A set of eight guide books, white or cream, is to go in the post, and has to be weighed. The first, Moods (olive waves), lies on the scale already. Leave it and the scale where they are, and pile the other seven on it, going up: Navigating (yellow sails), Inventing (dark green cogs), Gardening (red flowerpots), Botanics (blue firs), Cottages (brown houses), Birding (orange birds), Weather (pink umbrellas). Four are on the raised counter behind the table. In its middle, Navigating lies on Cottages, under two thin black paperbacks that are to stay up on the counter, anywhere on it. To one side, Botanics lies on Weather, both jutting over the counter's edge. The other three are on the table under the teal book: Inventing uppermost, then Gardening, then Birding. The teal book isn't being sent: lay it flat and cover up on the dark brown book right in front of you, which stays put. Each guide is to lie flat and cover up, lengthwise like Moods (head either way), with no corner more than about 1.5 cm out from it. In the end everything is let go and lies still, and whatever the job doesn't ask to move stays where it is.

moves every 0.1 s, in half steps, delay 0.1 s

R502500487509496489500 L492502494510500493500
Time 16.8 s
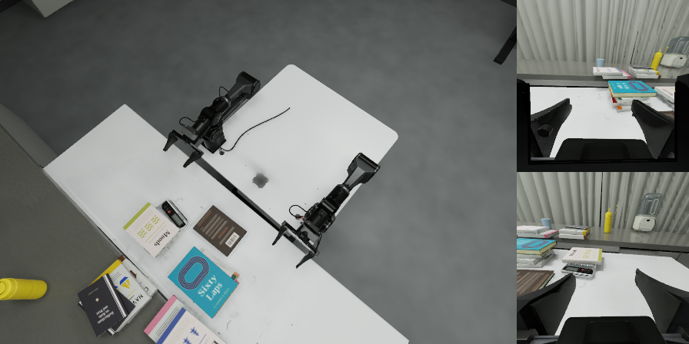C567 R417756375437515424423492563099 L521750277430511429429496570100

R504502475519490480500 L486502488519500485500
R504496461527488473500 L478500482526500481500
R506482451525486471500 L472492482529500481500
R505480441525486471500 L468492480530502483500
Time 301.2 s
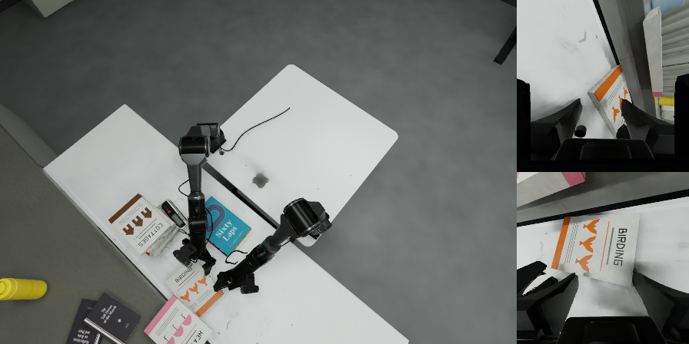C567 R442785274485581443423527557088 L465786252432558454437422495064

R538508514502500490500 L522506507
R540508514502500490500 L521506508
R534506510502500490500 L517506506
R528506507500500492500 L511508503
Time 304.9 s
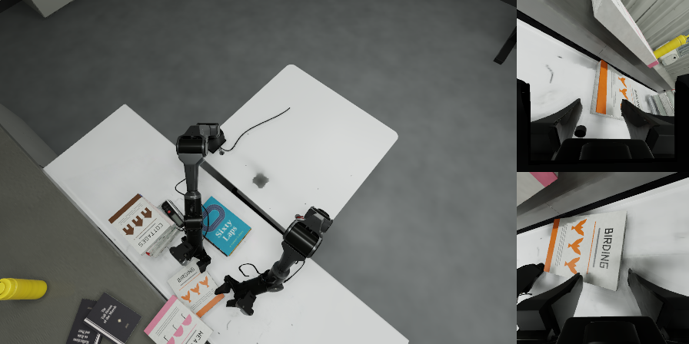C567 R439788275488581443430534563075 L464787244416549478448438559064

R471478486494506500500 L477486478494502503500
R471478486494506500500 L477486481
R471478486493506501500 L478488482
R471478486493506501500 L480490481496496501500
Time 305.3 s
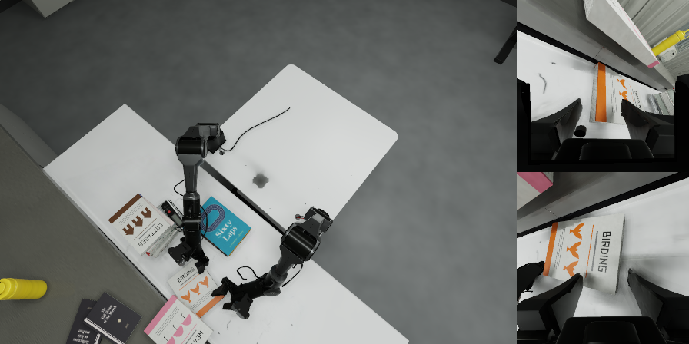C567 R438788274488581443431534564075 L461787242415548479450439562064

R474478486493506501500 L484490482
R475476488494506500500 L488488484
R476476489496506501500 L494486484496496501500
R478476491494504503500 L494484484496496501500
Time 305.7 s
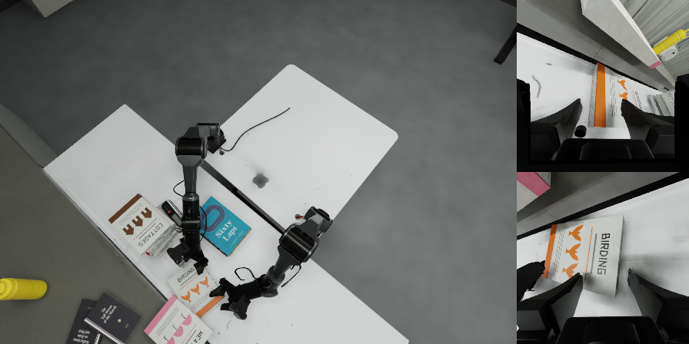C567 R437788273487581442432535564075 L459787242415549480450439562064

R478478493496504501500 L495484486497494503500
R479478495496504501500 L495484486497494503500
R482480495 L498486489
R489482497 L498488491
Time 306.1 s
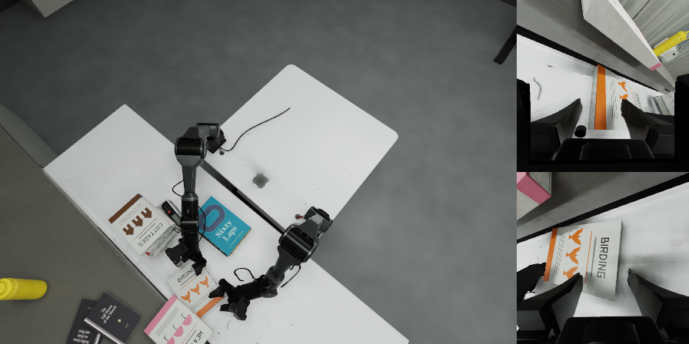C567 R435788273486580442433536565075 L459787240415548478450439561064

R494486497 L499490496
R497488500 L497490497
R499494501 L499492499
L500496500
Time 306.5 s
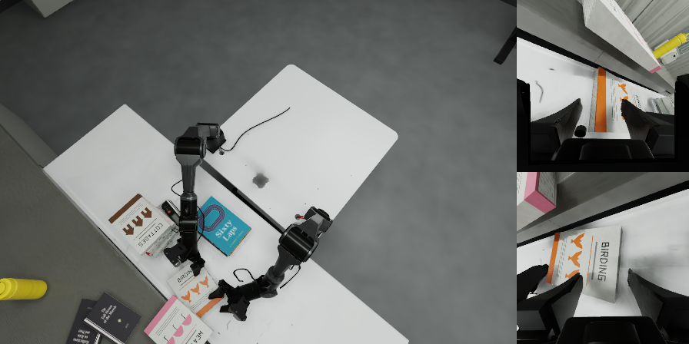C567 R434786272486579440433537564075 L459786240415548477449440562064

hold
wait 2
R506504495 L494502508
R512506486 L487504515
R511504485 L488504514
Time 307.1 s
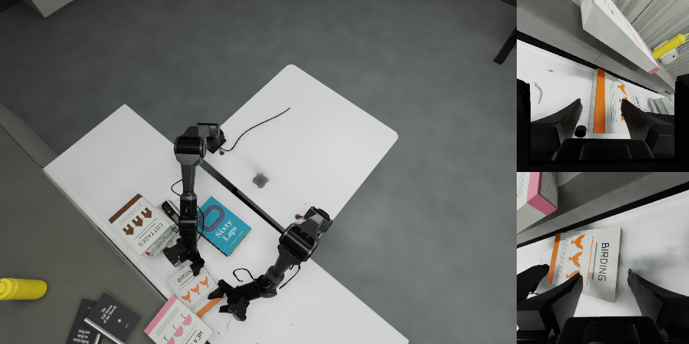C567 R434785272485579440433537565075 L458785240415547477450440562064

R513508485 L491506514
R518512487 L492508512
R520514484 L492508515
R520512484 L491510517
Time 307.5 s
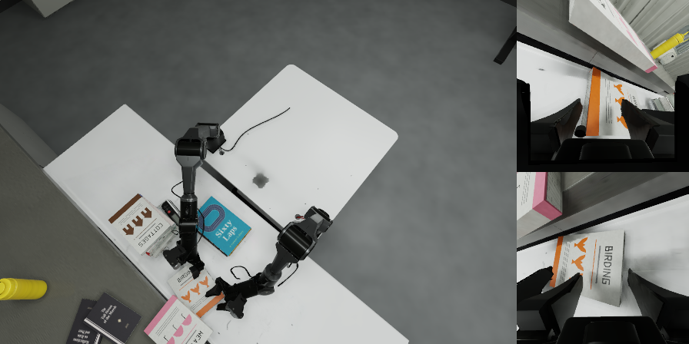C567 R435785270485579440434537565075 L455785242415547477450440562064

R520512484 L492510518
R519512485 L494512517
R517510489 L497512514
R516510491 L498510515
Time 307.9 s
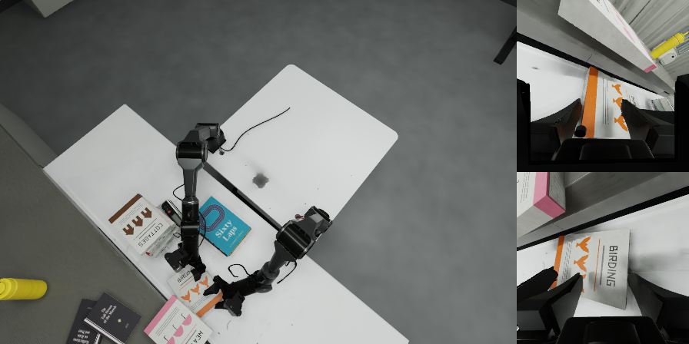C567 R436786268485579441434536566075 L454785243415547475449440562064

R517508492 L498510515
R517508492 L499510517
R517508492 L499510517
R517508492 L499510517
R517508492 L498510515
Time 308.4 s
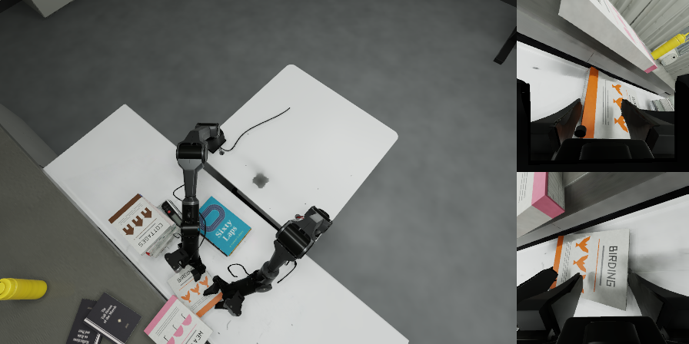C567 R436786268484580442434535566075 L454785243415547475449440561064

R516506494 L499510514
R516506494 L499508514
R516506494 L498508513
R514506495 L498508513
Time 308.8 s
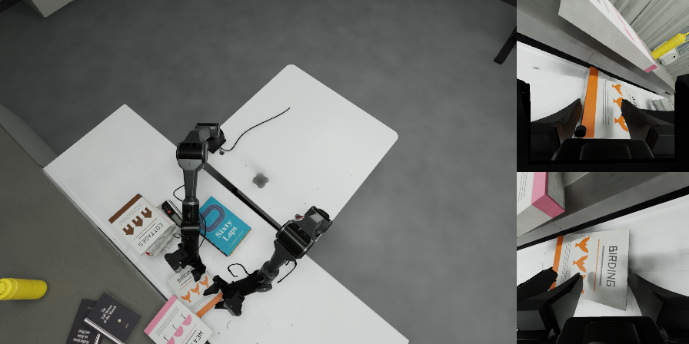C567 R436786268484580442434535566075 L454785243415547475449440562064

R514506495 L500508511
R516506494 L498506510
R516506494 L498506510
R513504493 L498506510
R513504493 L498506510
R513504493 L500506508
R514504495 L497506508
R514504495 L497506508
R514504495 L498506507
R513504493 L498504507
R514504495 L498506507
R513504493 L498506507
R518504499 L504506516
R522504504499496499500 L509506522501498499500
R527504508499494499500 L514506527
R529502511497492497500 L514504530500496500500
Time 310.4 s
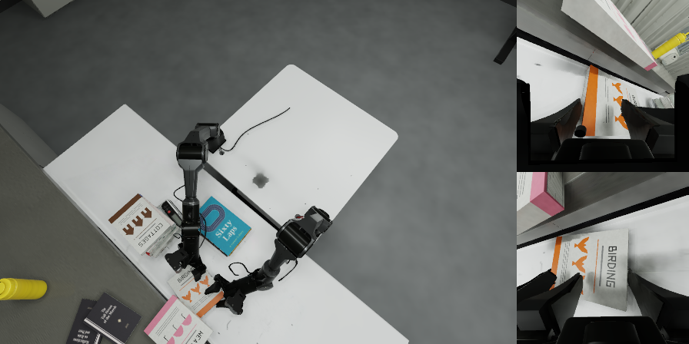C567 R436787268484580442433534566075 L456786245416548474447440560064

R532498514497492497500 L516502529
R533494516497494497500 L514500527501496501500
R533492516497494497500 L513496526500496503500
R536490516497494497500 L512496525499496501500
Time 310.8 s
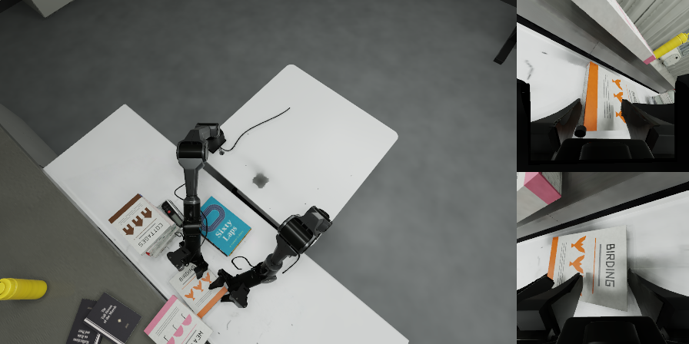C567 R437788271485580442430533564075 L460787249417548472445440558064

R536488516496494496500 L512494525499496501500
R536488516496494496500 L512492522499496501500
R538486514496494496500 L513492520497496503500
R536484513496494496500 L512490519496496504500
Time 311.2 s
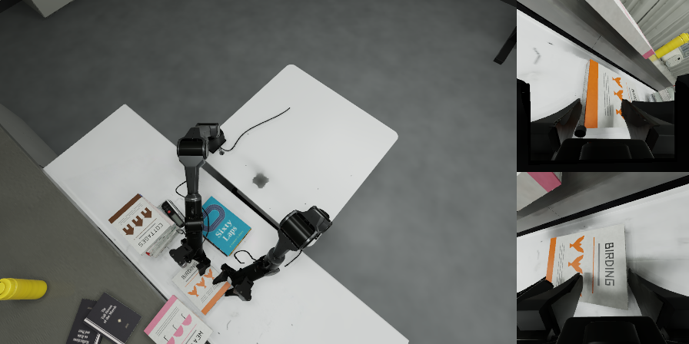C567 R439788273486581442429533562075 L463787254419550469442440555064

R536484513496494496500 L509488516496496504500
R534482510493494495500 L505488512496496504500
R531482507493494495500 L502486509496498504500
R529482505493496495500 L503486506496498504500
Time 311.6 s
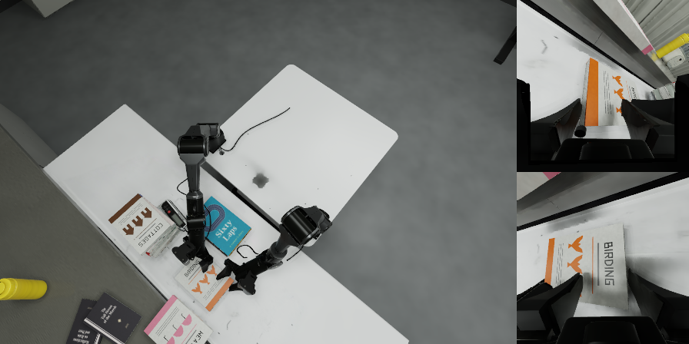C567 R441788276488581442427532561075 L466787257420550467440440553064

R529482505495496494500 L501486504496498504500
R529480505495496494500 L501486504494498505500
R527480505493496495500 L497486500494498505500
R524480502493498495500 L493484495494500505500
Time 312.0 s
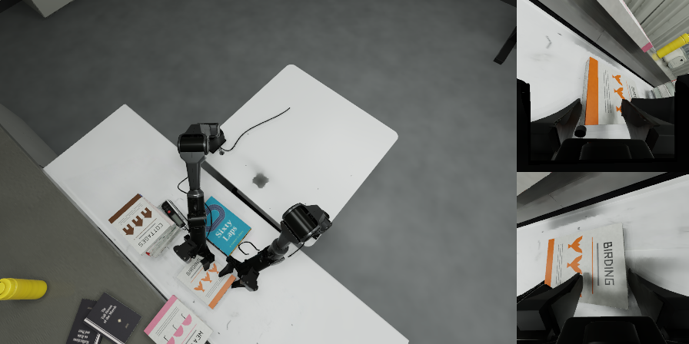C567 R443788277489581442426532560075 L468787260421550466439440552064

R523480498493498495500 L490484493496500504500
R520480495493498495500 L489484491494502505500
R520480495493498495500 L488484490494502505500
R519480497494498497500 L488484490494502505500
R517480495494500497500 L488486490496502504500
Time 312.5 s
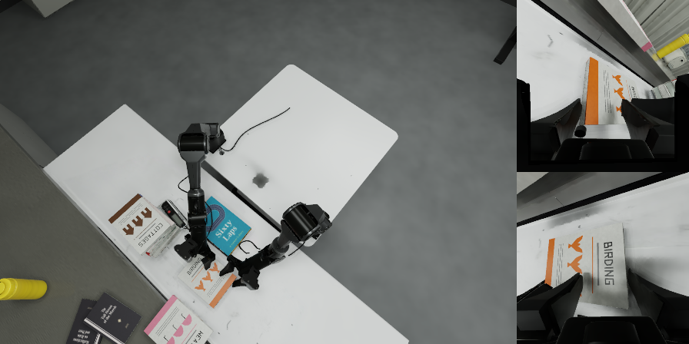C567 R443788278489581442426533559075 L469787260421550465439440552064

R516482494494500497500 L489486491496500504500
R512482492494500497500 L488486492496502504500
R506484492 L487488495496502504500
R506484492 L487488495496502504500
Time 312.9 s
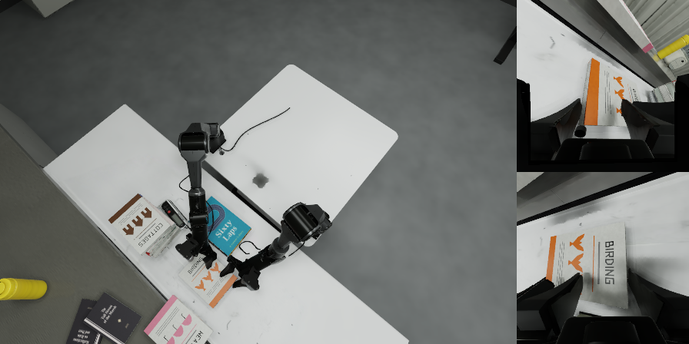C567 R445788278490581442427533559075 L469787259421550465439440552064

R506484492 L486488497496502504500
R505486490 L487488498497502506500
R503486492 L487488498497502506500
R503488492 L487488498497502506500
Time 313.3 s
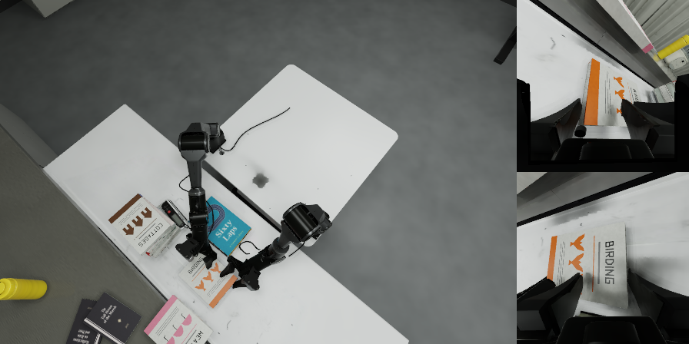C567 R445788278490581442427534559075 L469787259421550464439441552064

R503488492 L487488498497502506500
R503488492 L487488498497502506500
R503488492 L487488498497502506500
R503488492 L487488498497502506500
R503488492 L487488498497502506500
R503488492 L487488498497502506500
R503488492 L487488498497502506500
R503488492 L487488498497502506500
R505476490494498497500 L483474496501504507500
R505462487493498493500 L480462494507508507500
R503452486493498490500 L479452492507508507500
R498446483492498491500 L475444493507508507500
R494444479493498493500 L473442495505508509500
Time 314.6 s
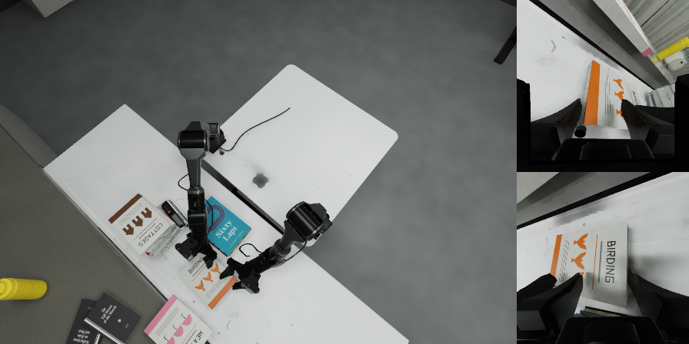C567 R446784279494581442429537559075 L469784257421552468439438550064

R491442476492498494500 L472442496504506510500
R491440476492498494500 L473442497504506510500
R491440476492498494500 L473440497504504510500
R498442483492498494500 L480442505504504510500
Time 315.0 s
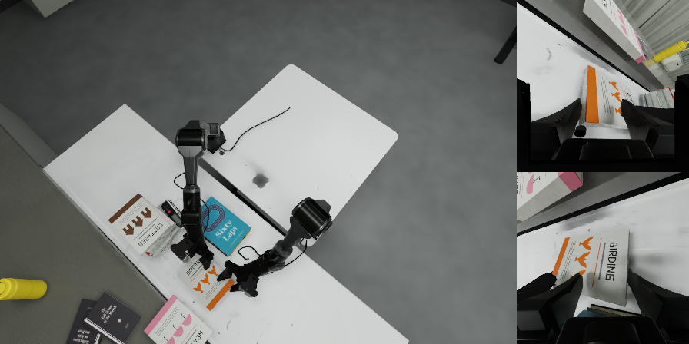C567 R444779277497581442429539559075 L467778255420553470440436548064

R503446489492498494500 L484446512501504510500
R514460503493498495500 L495458524501504510500
R522472512494498497500 L499468531501502510500
R529484520 L504478540501502510500
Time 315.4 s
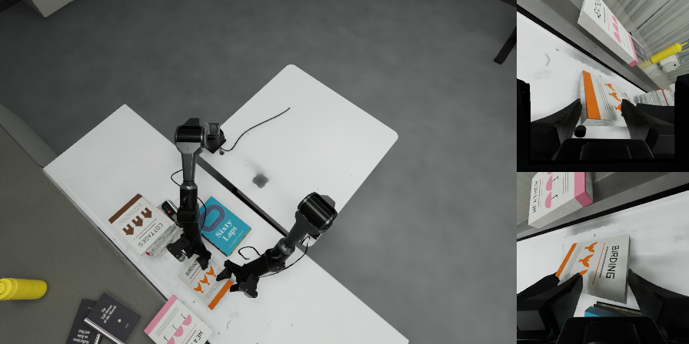C567 R444773277499580440429542557075 L468774257420552471440436548064

R533496524 L508484541501502510500
R534498523 L508486541501502510500
R533496521 L508486541501502510500
R530496521 L507484540501502510500
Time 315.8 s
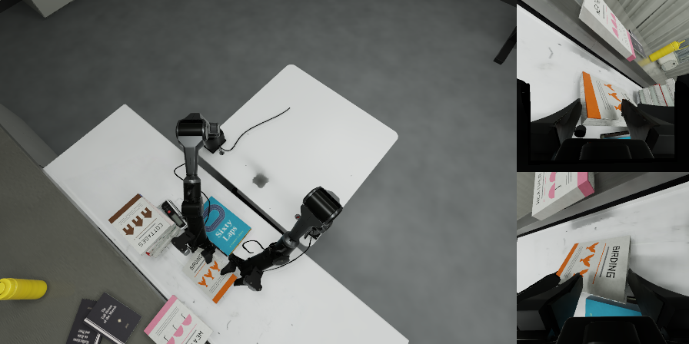C567 R448773283499580441429541557075 L472774262421553470439436548064

R529496520 L507484540501502510500
R524502511 L502492531500502511500
R518508502494498497500 L496498525500502511500
R514514498494498497500 L494504520500502511500
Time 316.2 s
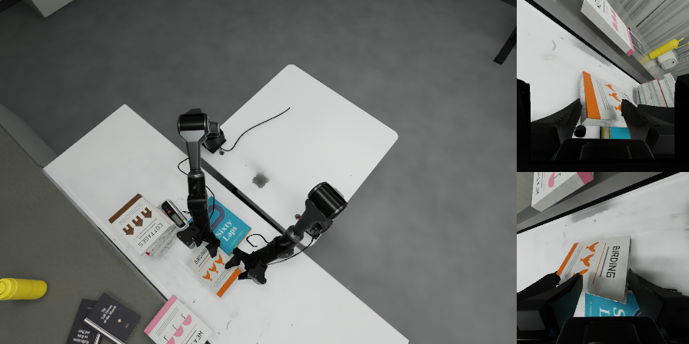C567 R452773287499581441429541557075 L475774266421553470440436548064

R514516495494500497500 L492508518501502510500
R514516495 L492512518502502509500
R514516495493500498500 L494516517502502509500
R504510499 L500512508503502506500
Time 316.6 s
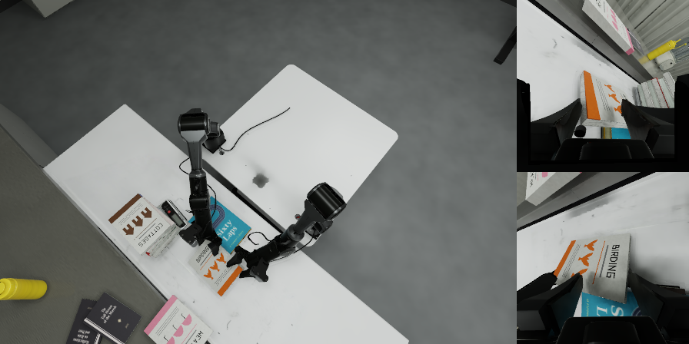C567 R453777289500581441429541557075 L476776268420551469441435548064

R493502501 L506508500503504506500
R487502504 L509504495
R481504506 L513504491
R474506507 L513504488
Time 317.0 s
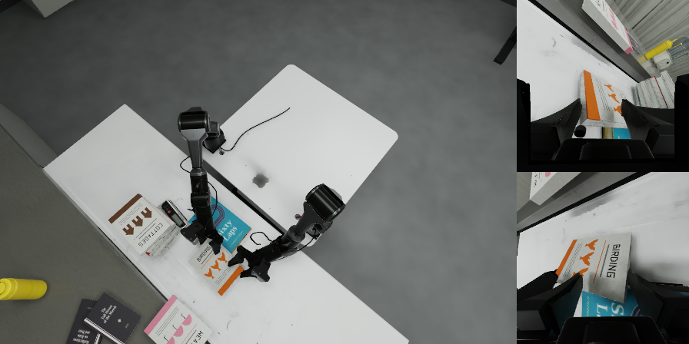C567 R454776290501578438430545555075 L477776268418549471444434550064

R467510509 L516506485
R461512511 L519508482504496499500
R456516514506504503500 L522508480504494499500
R453520514507504505500 L521510478504492499500
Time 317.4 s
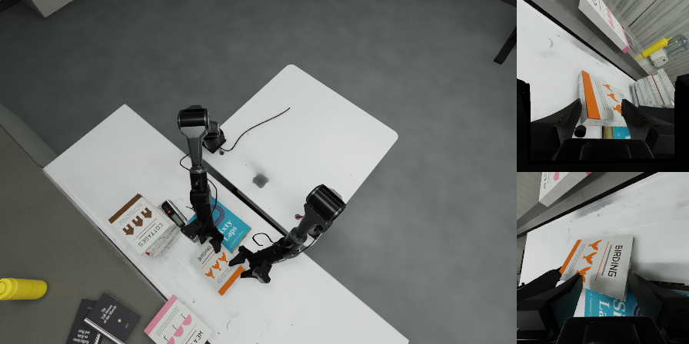C567 R455773290503576435429548552075 L478775268416548474446434552064

R456528514510504505500 L521510478504490499500
R457534515513504505500 L518512478503490497500
R458540517514504503500 L516514479504488496500
R457542518515506505500 L518514478504488496500
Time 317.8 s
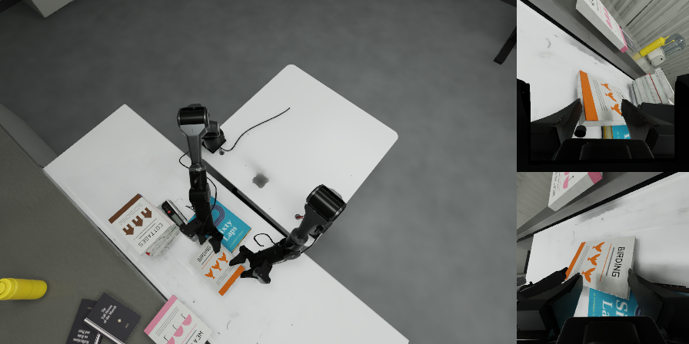C567 R455771290504574433429549550075 L478774268415547475448433553064

R457542518515506505500 L518514478504488496500
R457542518515506505500 L519514477504486496500
R465542518515504505500 L516514482504488496500
R480538516514502503500 L513514488504492496500
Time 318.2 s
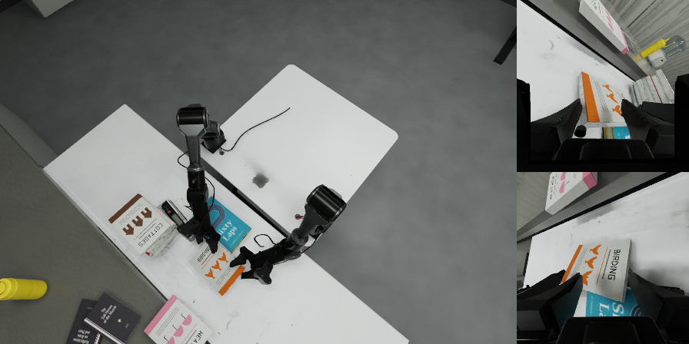C567 R450773290501575434430548553075 L479774266416547473446433551064

R491528514510500502500 L509512492502494496500
R497516508506500500500 L506510497
R500506503 L503510500
L501508501
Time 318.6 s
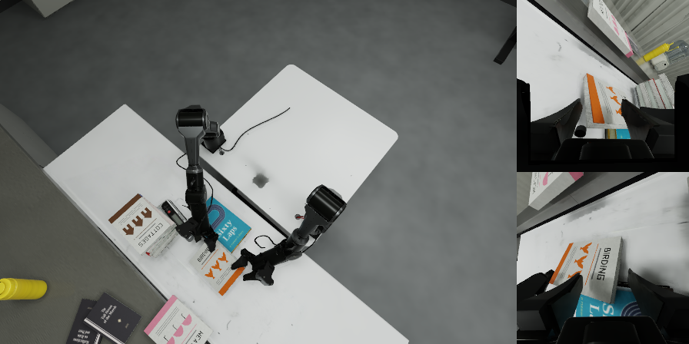C567 R449776292501578438430545555075 L480776265417548470444433548064

L500504503
hold
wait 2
R500468500500498503500 L500500500508498503500
R500438500500496506500 L503502497515492508500
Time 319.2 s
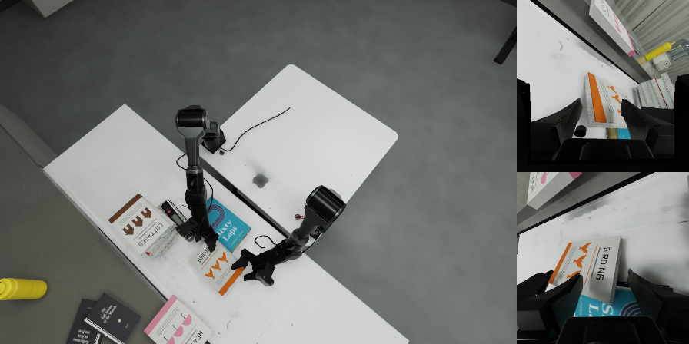C567 R449776292501579439429544556075 L480776265418548471444433549064

R500410500497496508500 L504504496522488509500
R499418496495498507500 L504500496517490509500
R500416500494498508500 L503496494518490511500
R501414507497498511500 L503496494518490511500
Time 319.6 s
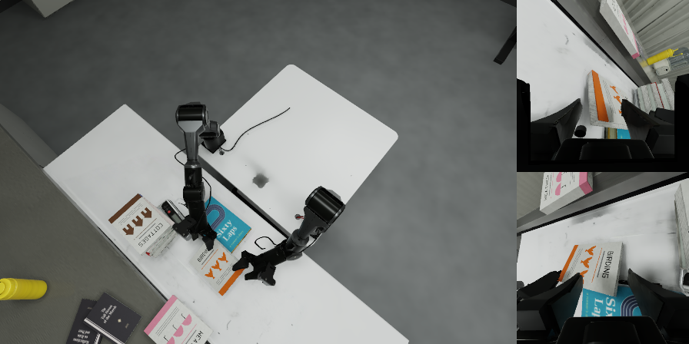C567 R448766292498579439427541555075 L481777265418549471443428538064

R501402510497496514500 L503496494521488514500
R501420507495498513500 L501496499516490512500
R501420510495496513500 L501496499516490512500
R499416514495496515500 L503496494518488513500
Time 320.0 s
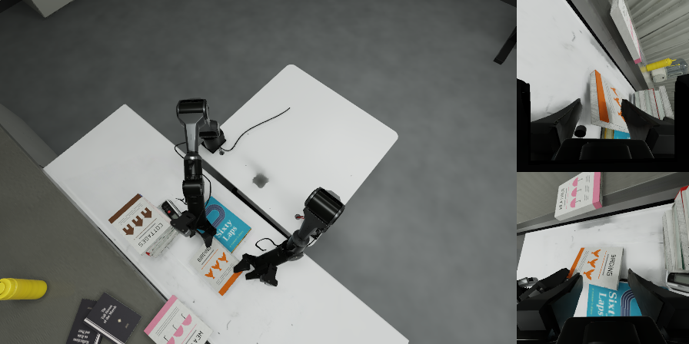C567 R448754294495579439423536553075 L482778265418549470444422528064

R498402518495496521500 L505496493521486514500
R498420513494498517500 L503494494516490512500
R478430520495498518504 L503496494518488511500
R459436527496496522500 L503496494519488512500
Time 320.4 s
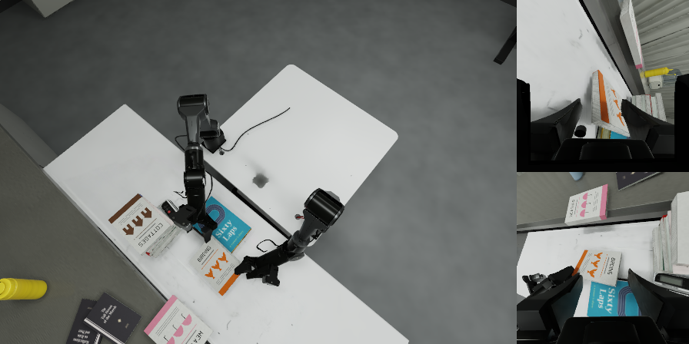C567 R448743296490577438419530551076 L483778264418548469446418516064

R448430535496494528500 L505498493523486514500
R431442537495494529500 L505496493525484515500
R418460538495494529500 L505496493522486515500
R409478537496494528500 L504498496522486515500
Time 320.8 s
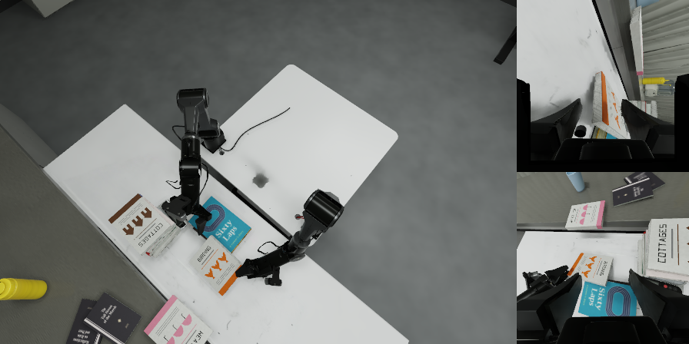C567 R440734302483575436414520547078 L484779263418548468449414501064

R434492526498496521500 L503496494516490512500
R435492521496494520505 L503496494516488512500
R432492524495494521505 L503496494519488512500
R421492529495494524500 L504496496521486514500
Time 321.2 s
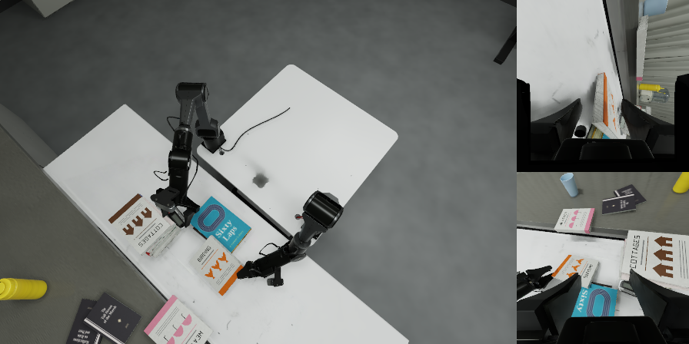C567 R428733308477573436411511544082 L485780262418547468453412490064

R440494520495496518500 L503496494516488512500
R442494523495494515500 L503496494516490512504
R439496529494492514500 L505496493518488513500
R428496537492492515500 L505496493522486515500
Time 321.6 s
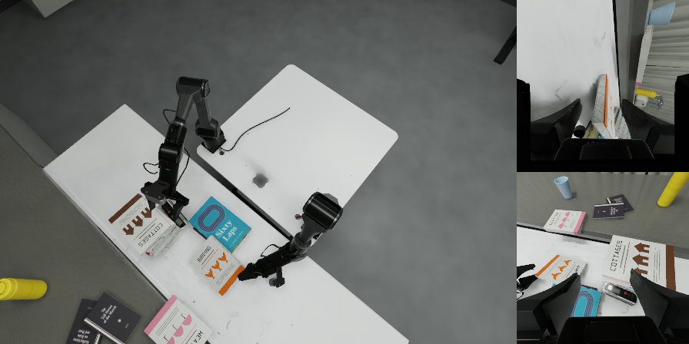C567 R418733313473570434409504542082 L486780261418547466458412479067

R447496525492494512500 L503496497516490512500
R451498529493496510506 L503496497518490511500
R447500537491496508506 L504496496519488512500
R440502547488494508500 L506496495523486514500
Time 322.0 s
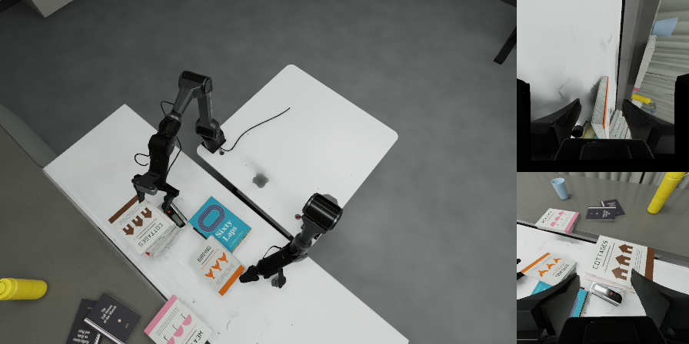C567 R409733321471568432408499539088 L487780261418546465464413468067

R438502551487494507500 L494496505516490512500
R441502551486496505500 L481494515508496509500
R452500542487496504500 L478494517503498506500
R450502543489496502505 L477492519
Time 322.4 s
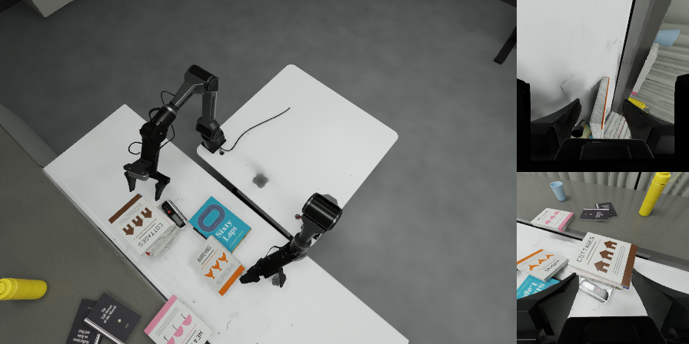C567 R399733331471563428407498536088 L485780262418546465469414460067

R447506546487496501505 L477494519
R453510546490496498500 L478494517
R456510546489494497500 L480496516
R455508549487492495500 L480494516
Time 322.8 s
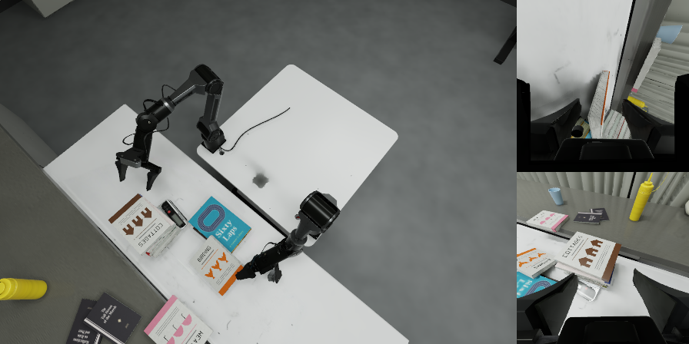C567 R390733340469558425406495535092 L482781265418546465470414459067

R457510548486490494500 L480492516
R470510530486490491500 L483492511
R478512520486490488507 L483490508
R484512515486492485507 L484488506
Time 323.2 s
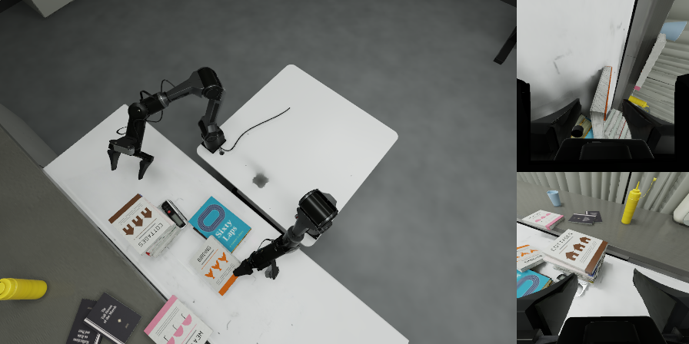C567 R382733350468554422406492532095 L480781268419547464469414459067

R485512514486492485500 L483488505
R491508508485492484500 L483488505
R494506503485492484500 L483486502
R497500497484492485500 L484486501
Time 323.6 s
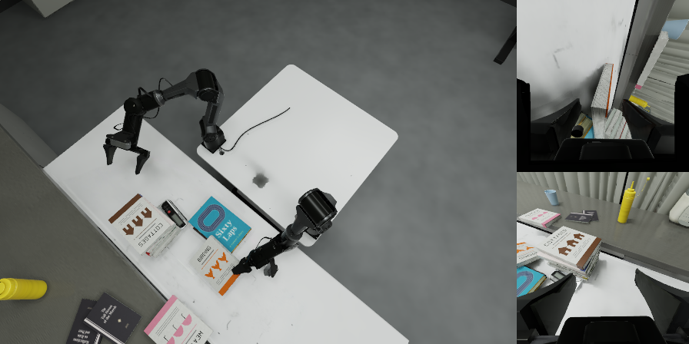C567 R377734355468553421406491532098 L479781270419547464469415459067

R500498494482492487500 L486486499
R500494494482492487500 L487486501
R502492493482492487500 L486486502498502504500
R502494493482492487500 L484486501498502504500
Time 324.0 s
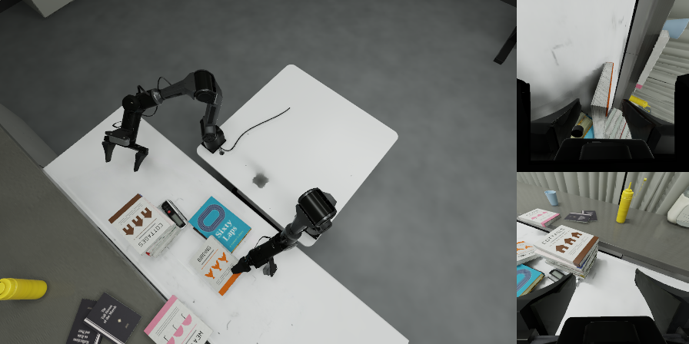C567 R376735358468552421406491532098 L478782270419547464468415458067

R505492487482492487500 L486486499497502506500
R506492483482492487500 L487486498497502506500
R509492478484492485500 L489486497497502506500
R509490478484492485500 L489486497497502506500
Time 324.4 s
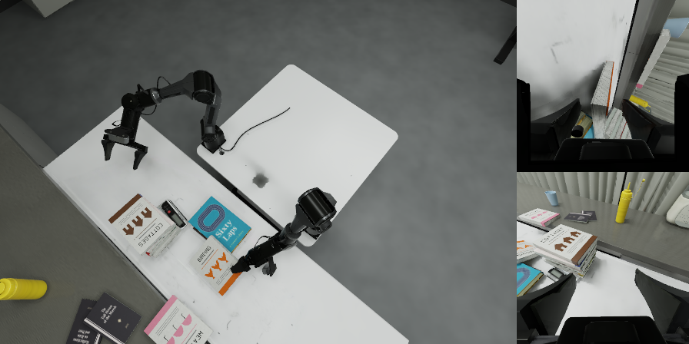C567 R375735359468551420405491531098 L478781270419547464468415458067

R509492478484492485500 L489486497497502506500
R512492478484492485500 L490486498497502506500
R511492482485494487500 L492490500
R508492488489496491500 L494492500
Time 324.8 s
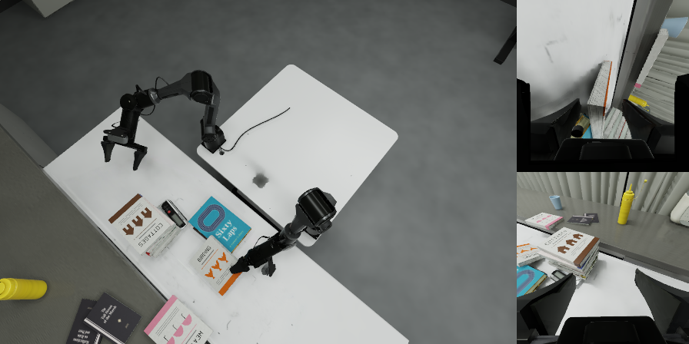C567 R376735357473549417404496529098 L477780270419546464470414459067

R505494493493498495500 L497496500
R503496497
hold
hold
